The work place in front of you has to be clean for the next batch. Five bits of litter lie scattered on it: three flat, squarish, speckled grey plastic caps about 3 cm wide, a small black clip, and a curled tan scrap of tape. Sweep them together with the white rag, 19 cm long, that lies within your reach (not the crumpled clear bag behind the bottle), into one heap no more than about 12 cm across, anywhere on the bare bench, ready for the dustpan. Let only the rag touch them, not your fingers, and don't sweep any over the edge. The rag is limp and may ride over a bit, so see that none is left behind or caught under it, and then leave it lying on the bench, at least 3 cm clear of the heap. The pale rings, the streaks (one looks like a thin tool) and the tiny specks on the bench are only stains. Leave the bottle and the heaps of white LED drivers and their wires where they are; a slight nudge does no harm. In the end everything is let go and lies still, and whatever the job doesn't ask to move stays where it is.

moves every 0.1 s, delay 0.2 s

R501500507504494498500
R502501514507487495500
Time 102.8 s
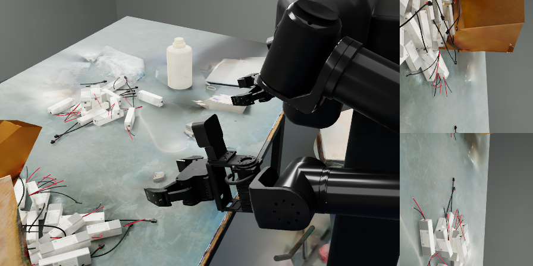C529 R517642560407530521523500597108e645594523 L474640454417528548550501586108e593595392

R502500519509485494500e508492556
R501499520510485495500e506490557
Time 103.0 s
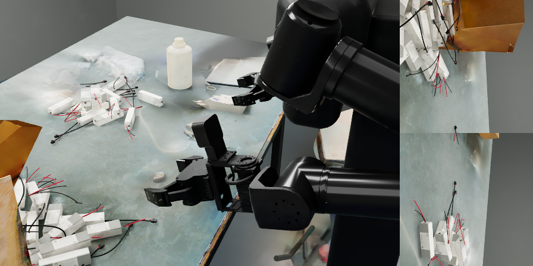C529 R517642561406531516516497599108e646594527 L474640454417528548550501586108e593595392

R502501518510484494500
R503501519509485494500
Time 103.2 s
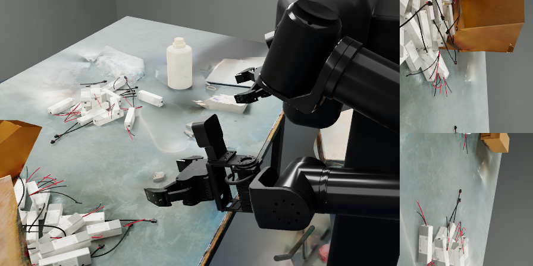C529 R517642565406534508506491599108e647593537 L474640454417528548550501586108e593595392

R503500520509485494500
R503501521509485494500
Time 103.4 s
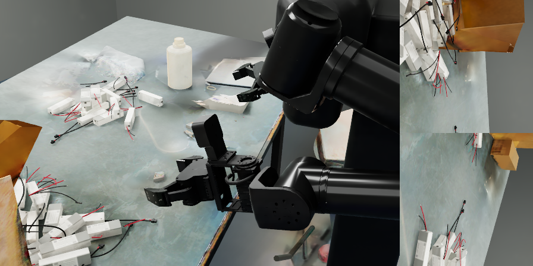C529 R518642568407537500493484599108e647591546 L474640454417528548550501586108e593595392

R503501521509485494500
R502500520509485495500
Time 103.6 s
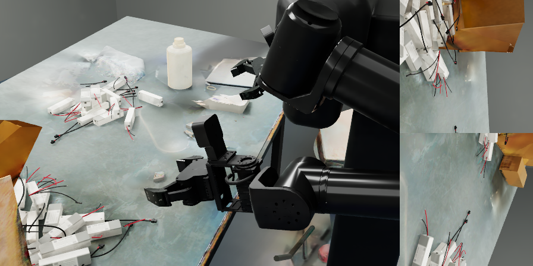C529 R518642572410542492482479596108e647589552 L474640454417528548550501586108e593595392

R501499520510485495500
R501499521510485495500
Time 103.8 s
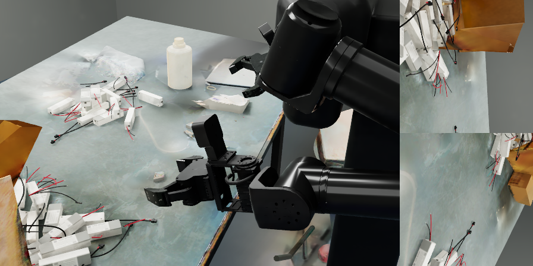C529 R519643575413546484470475592108e645588559 L474640454417528548550501586108e593595392

R502500520509485495500
R502500521509486495500
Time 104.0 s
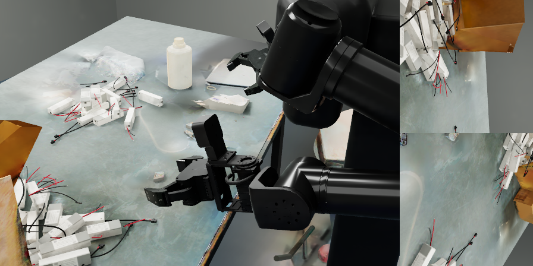C529 R519643579417551478459470586108e644587565 L474640454417528548550501586108e593595392

R502500521510486495500
R501500520510485494500
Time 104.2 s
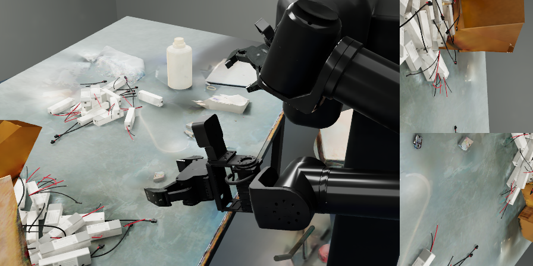C529 R520643582421555472449467579108e641585570 L474640454417528548550501586108e593595392

R501500520509485494500
R501499521509485495500
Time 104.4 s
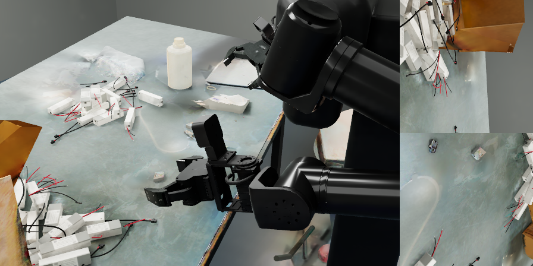C529 R521643586427560468439464571108e639584576 L474640454417528548550501586108e593595392

R502500521509485495500
R502500520509485495500
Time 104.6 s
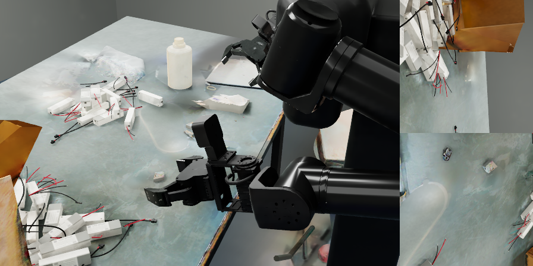C529 R521643589434565464430463561108e635582581 L474640454417528548550501586108e593595392

R501500519509486495500
R501500517507489496500
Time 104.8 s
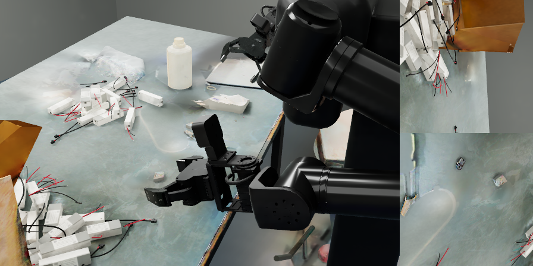C529 R522644593440570461422463551108e632581586 L474640454417528548550501586108e593595392

R500499513506491497500
R500500508503495498500
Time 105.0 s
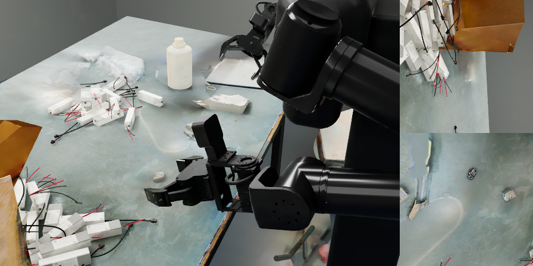C529 R522644596447574459417463541108e628579590 L474640454417528548550501586108e593595392

R500499506503496499500
R501500507503495498500
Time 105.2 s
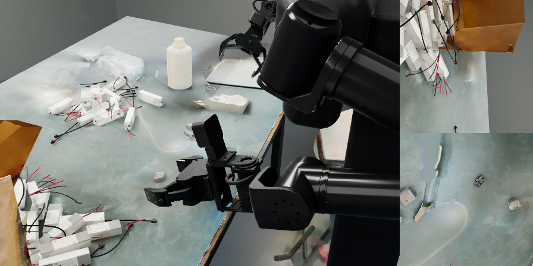C529 R522644598450577459414463535108e626578592 L474640454417528548550501586108e593595392

R500500509504494498500
R500500509504494498500
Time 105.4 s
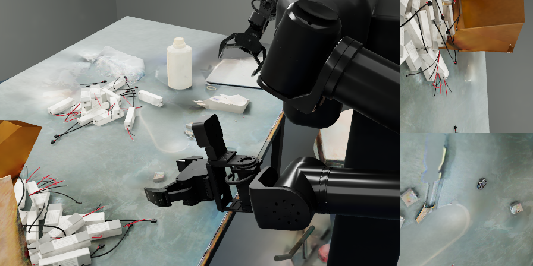C529 R523644599453578459413464532108e625578594 L474640454417528548550501586108e593595392

R501500508504494498500
R500499505502496499500
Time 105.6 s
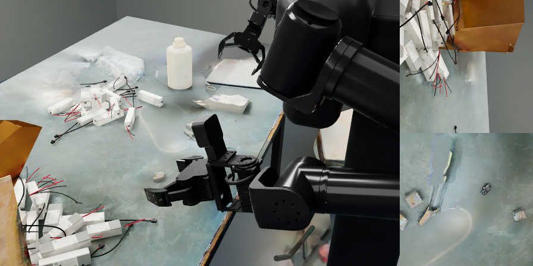C529 R523644601456580459411464527108e623577595 L474640454417528548550501586108e593595392

R499499503
hold
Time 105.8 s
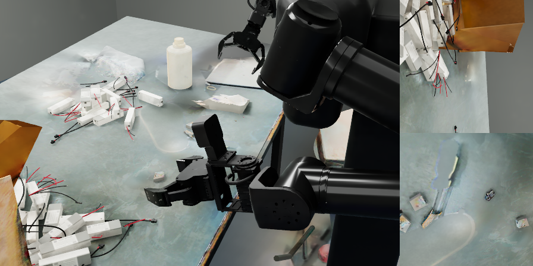C529 R523644602458581459409465523108e621576596 L474640454417528548550501586108e593595392

hold
hold
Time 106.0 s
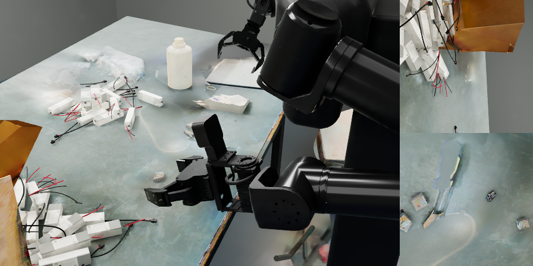C529 R523644603458581459409465522108e621576597 L474640454417528548550501586108e593595392

R501502513503496498500
R502505526506493496500
R501507536508491495500
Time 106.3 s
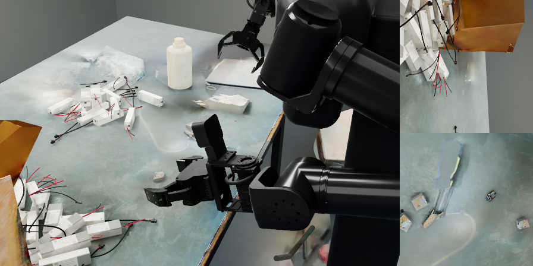C529 R523644603459582459409465521108e620576598 L474640454417528548550501586108e593595392

R501508537508490494500
R501506530506492495500
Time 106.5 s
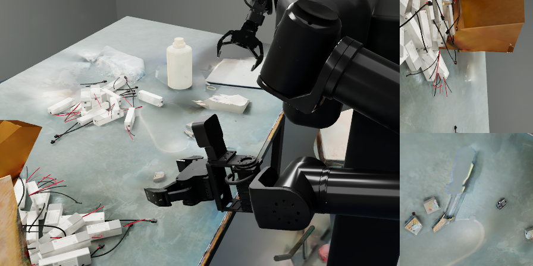C529 R523645609464584460407467514108e615574601 L474640454417528548550501586108e593595392

R502507530506492495500
R502508535507491495500
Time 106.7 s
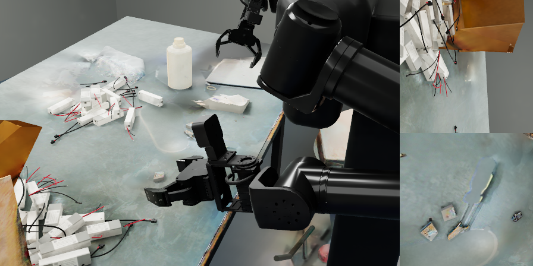C529 R524646616470588462405470505108e609571605 L474640454417528548550501586108e593595392

R502507530507493496500
R503507527506493495500
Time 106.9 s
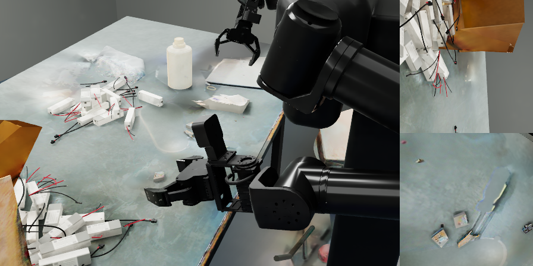C529 R524648622475590464404472498108e602568607 L474640454417528548550501586108e593595392

R504508526506493495500
R502507525506494496500
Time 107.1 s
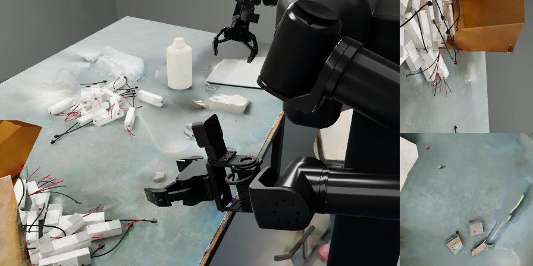C529 R524649628479592467404475492108e595565610 L474640454417528548550501586108e593595392

R504506519504495496500
R503504511502497497500
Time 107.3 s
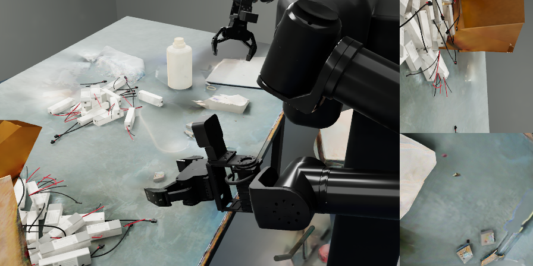C529 R524650633482594470404477486108e588563611 L474640454417528548550501586108e593595392

R502504509502498498500
R503504510502498498500
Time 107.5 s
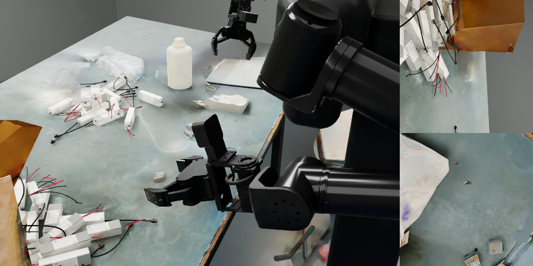C529 R524650636485595472404480482108e583562612 L474640454417528548550501586108e593595392

R502503510502497498500
R502503509502498498500
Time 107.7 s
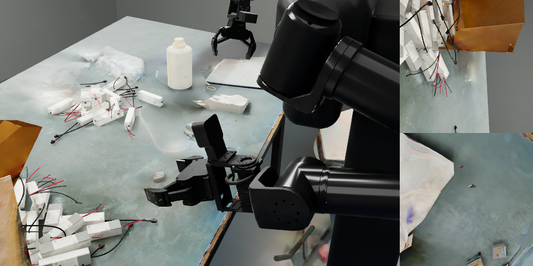C529 R524651638487595473404481481108e580562612 L474640454417528548550501586108e593595392

R502503508502498499500
R501503507502498499500
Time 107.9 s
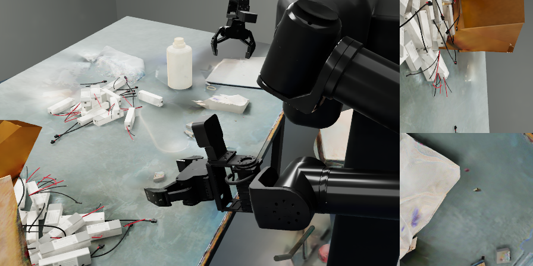C529 R524651640488596474404482479108e577562612 L474640454417528548550501586108e593595392

R501503507502498498500
R501502505
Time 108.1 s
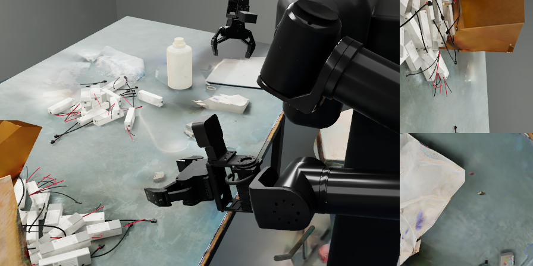C529 R525652641489596475404483477108e575563612 L474640454417528548550501586108e593595392

R501501503
hold
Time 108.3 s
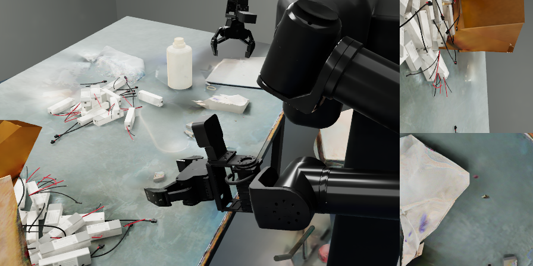C529 R525652642490597476404484476108e573563611 L474640454417528548550501586108e593595392

hold
hold
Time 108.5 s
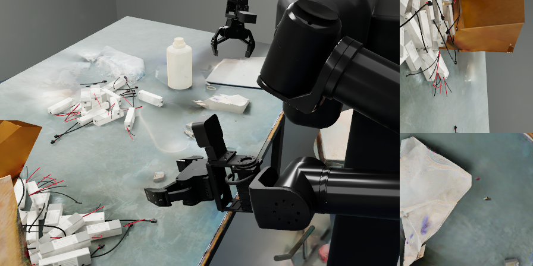C529 R525652643491597476404485476108e572563611 L474640454417528548550501586108e593595392

hold
R500512498500500500482
R500522496500500500482
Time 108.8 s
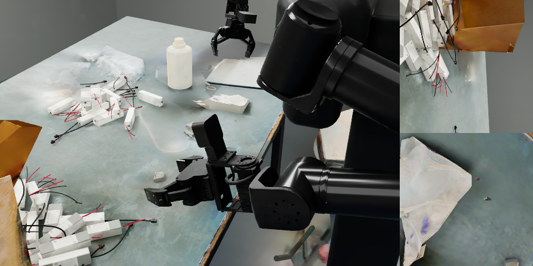C529 R525652643491597476404485476108e572564611 L474640454417528548550501586108e593595392

R501530495500500499463
R501533495500500500473
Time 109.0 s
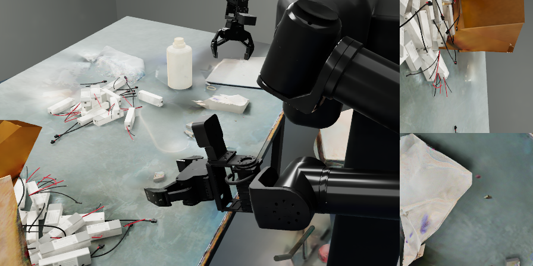C529 R524655642490597476404484476100e571564611 L474640454417528548550501586108e593595392

R502534495500500499461
R503531495500500499474
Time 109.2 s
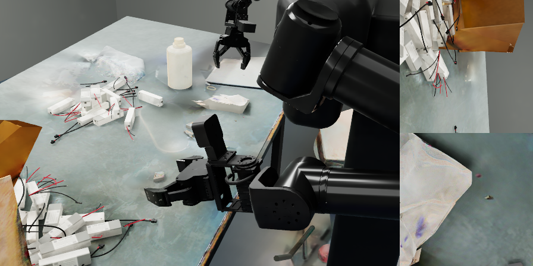C529 R524661641489596476404484476078e569567611 L474640454417528548550501586108e593595392

R502522497500500499483
R503518498500500499482
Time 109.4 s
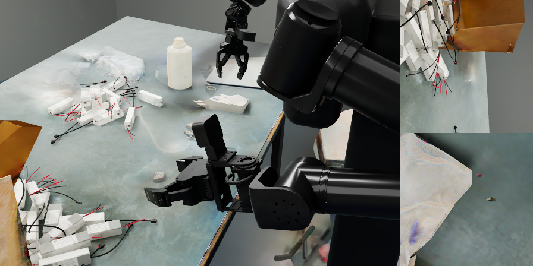C529 R524667640489596476404483476056e567569610 L474640454417528548550501586108e593595392

R501516497500500499485
R501515497500500499490
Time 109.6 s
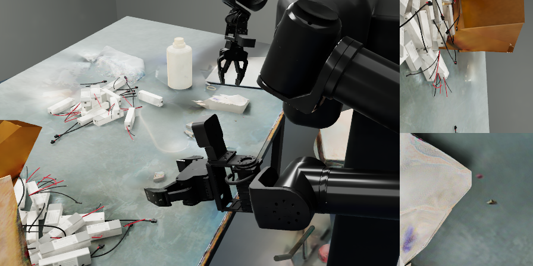C529 R524671640490596476404484476045e565572610 L474640454417528548550501586108e593595392

R500512498
R501510499
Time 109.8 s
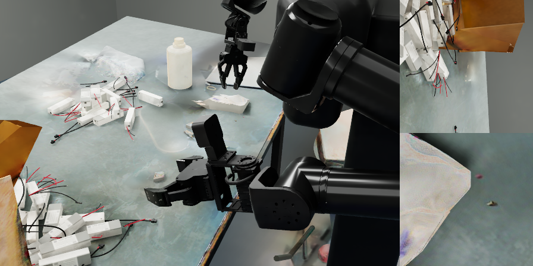C529 R524674639490596475404484476034e564574609 L474640454417528548550501586108e593595392

R501509499
R500508499
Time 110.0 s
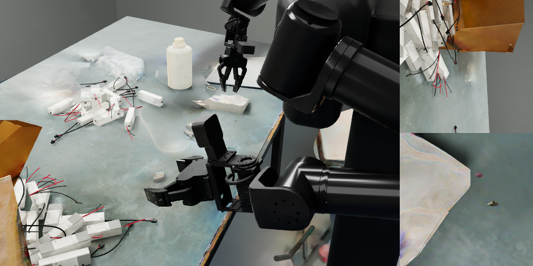C529 R524676639490596475404484476033e563575609 L474640454417528548550501586108e593595392

R500508499
R500508499
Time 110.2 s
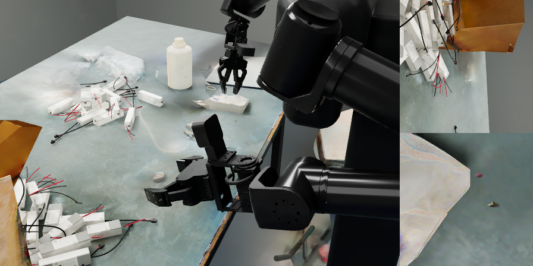C529 R524678638490596475404484476033e562576609 L474640454417528548550501586108e593595392

R500505499
R500502500501500500467
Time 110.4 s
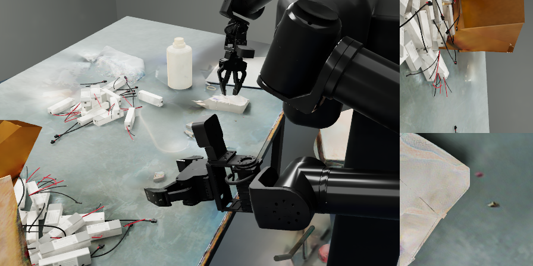C529 R524679638490596475404484476033e561577608 L474640454417528548550501586108e593595392

R500501500501500500467
R498500499500500500478
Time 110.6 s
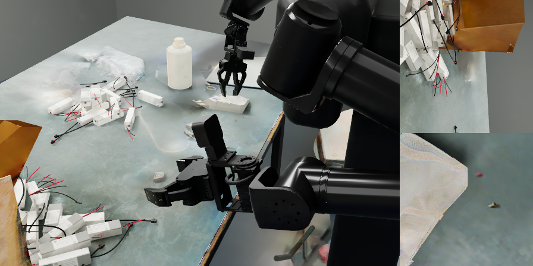C529 R524680638490597476404484476028e561578608 L474640454417528548550501586108e593595392

R500500500500500500492
R501500500500500500492
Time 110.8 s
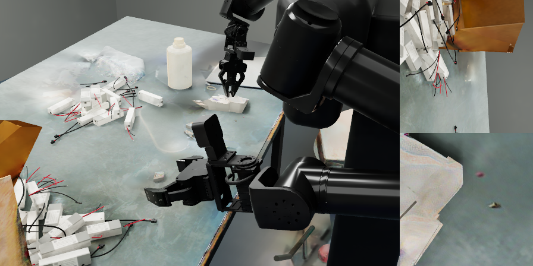C529 R524680638490597476404484476009e562577608 L474640454417528548550501586108e593595392

R501500500500500500492
hold
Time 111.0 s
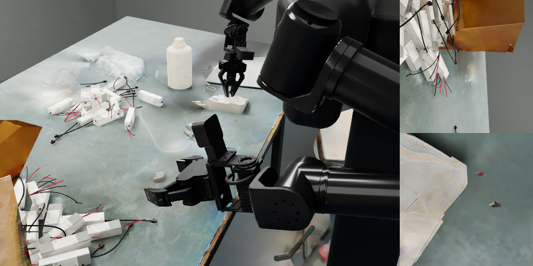C529 R524680638490597476404484476009e561577608 L474640454417528548550501586108e593595392

hold
hold
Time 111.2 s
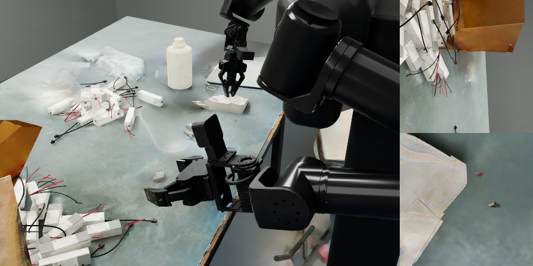C529 R524680638490597476404484476009e562577608 L474640454417528548550501586108e593595392

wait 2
R497500497500508500492
R493500493500516500492
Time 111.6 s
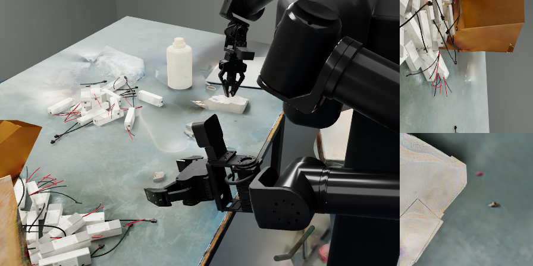C529 R524680638490597476404484476009e562577609 L474640454417528548550501586108e593595392

R491499489499520501492
R489498486498520501492
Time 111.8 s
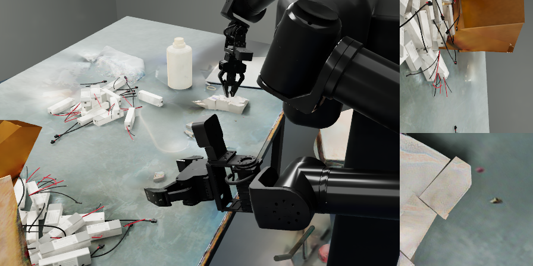C529 R524681638489597478403485483009e565575609 L474640454417528548550501586108e593595392

R489498486498520501492
R490498488499520501492
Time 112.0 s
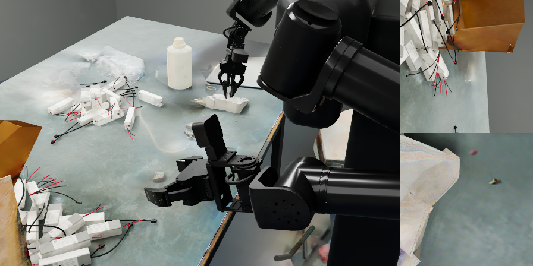C529 R522681636486597480401486498009e572571611 L474640454417528548550501586108e593595392

R490498489499519501492
R490498489499519502492
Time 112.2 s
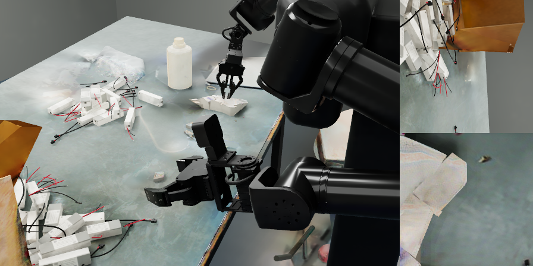C529 R521681635483597482402486513009e578569611 L474640454417528548550501586108e593595392

R489498489499519501492
R489498489499520501492
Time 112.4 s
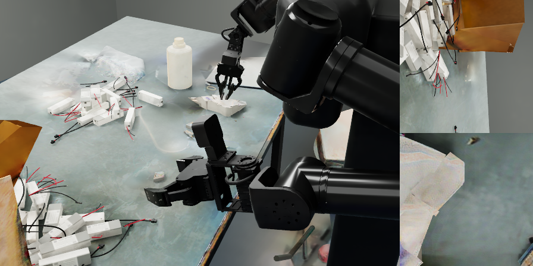C529 R519681633481597485405485526009e582568611 L474640454417528548550501586108e593595392

R488498488499519501492
R489498489499519501492
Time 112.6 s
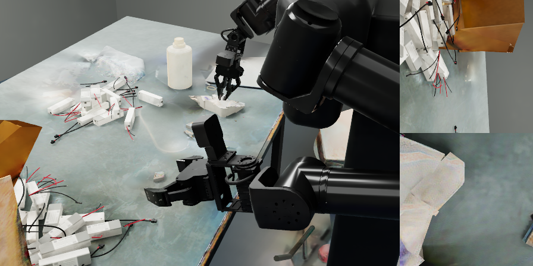C529 R518681632479597488410485540009e585568611 L474640454417528548550501586108e593595392

R489498490499519501492
R490498490499520501492
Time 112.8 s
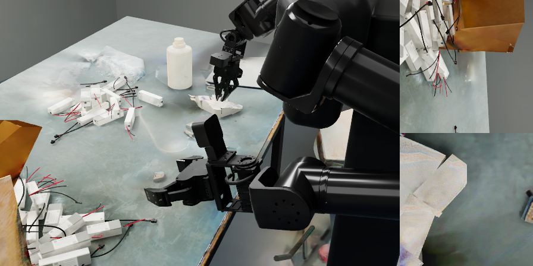C529 R516681630477597491416485553009e587567611 L474640454417528548550501586108e593595392

R491499491500520501492
R491499491500519501492
